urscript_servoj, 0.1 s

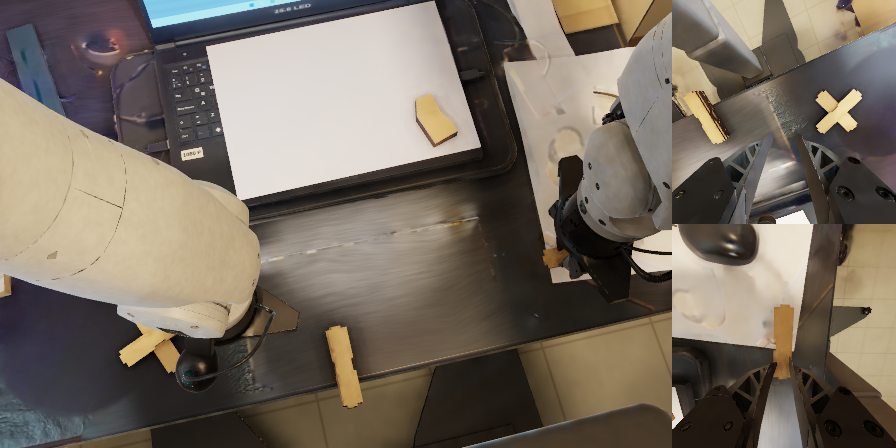R joints -143 90 78 -126 -98 9 0, 258 -256 59, 0 0 -100, -100 1 0, 20. L joints 145 88 -108 -125 14 -6 -15, 260 113 64, 1 0 -100, 40 91 0, 35. Camera 102 39 817, 31 -7 -95, -23 -97 0
servoj([-2.4918, 1.5759, 1.3650, -2.1996, -1.7050, 0.1586, 0.0011]) # right
rq_move(192) # right
servoj([2.5299, 1.5287, -1.8916, -2.1770, 0.2492, -0.1016, -0.2607]) # left
rq_move(147) # left

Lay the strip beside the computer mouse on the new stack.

servoj([-2.4821, 1.5834, 1.4065, -2.2127, -1.6304, 0.1282, -0.0068]) # right
rq_move(210) # right
servoj([2.5282, 1.5245, -1.8705, -2.1723, 0.3002, -0.1146, -0.2406]) # left
rq_move(142) # left
